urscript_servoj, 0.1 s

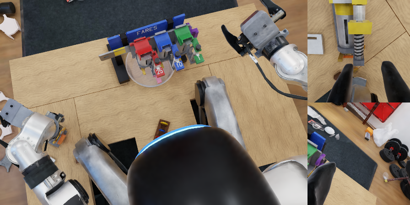R joints 4 -103 13 -18 67 -17 -22, 330 -271 469, 96 5 -27, 20 -82 53, 85. L joints -48 41 14 25 -107 63 86, 300 260 282, 19 12 -97, 64 -76 3, 37. Camera 118 34 942, 21 -9 -97, -38 -92 0
servoj([0.0660, -1.8059, 0.2229, -0.3225, 1.1630, -0.2887, -0.3914]) # right
rq_move(1) # right
servoj([-0.8321, 0.7131, 0.2370, 0.4356, -1.8722, 1.0940, 1.5053]) # left
rq_move(143) # left

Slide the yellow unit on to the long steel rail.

rq_move(0) # right
servoj([-0.8310, 0.7453, 0.2211, 0.5197, -1.7860, 1.0871, 1.4138]) # left
rq_move(138) # left
